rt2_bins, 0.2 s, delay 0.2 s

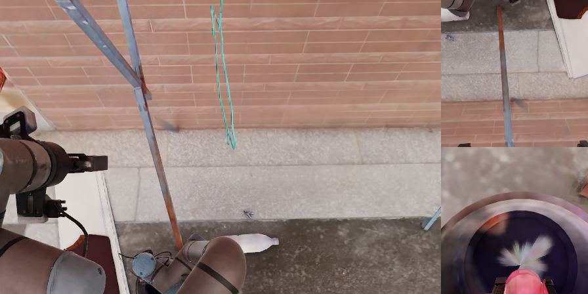R 269 325 188, 0 -1 -100, 40 -91 1, 32. L 376 361 1038, 48 -1 -88, 1 100 -1, 88. Camera 82 73 1631, 49 0 -87, 1 -100 0

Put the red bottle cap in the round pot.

0 128 128 96 128 128 128 254 128 128 128 128 128 128 0
